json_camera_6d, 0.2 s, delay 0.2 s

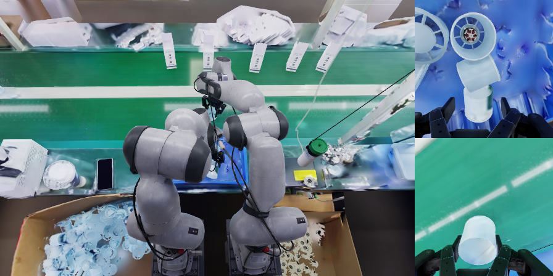R 24 -140 1383, -14 65 74, 88 43 -22, 56. L 25 141 1230, 19 72 67, 96 3 -29, 76. Camera 1220, 1 -46 -89
{"right": {"position": [0.024, -0.140, 1.383], "rotation": [0.464, -0.621, 0.632, 0.875, 0.433, -0.217], "gripper": 0.056}, "left": {"position": [0.025, 0.141, 1.230], "rotation": [0.228, -0.697, 0.679, 0.956, 0.027, -0.293], "gripper": 0.076}}

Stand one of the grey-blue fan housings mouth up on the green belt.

{"right": {"position": [0.023, -0.133, 1.401], "rotation": [0.463, -0.628, 0.625, 0.875, 0.437, -0.209], "gripper": 0.016}, "left": {"position": [0.029, 0.165, 1.248], "rotation": [0.229, -0.696, 0.681, 0.957, 0.031, -0.290], "gripper": 0.076}}
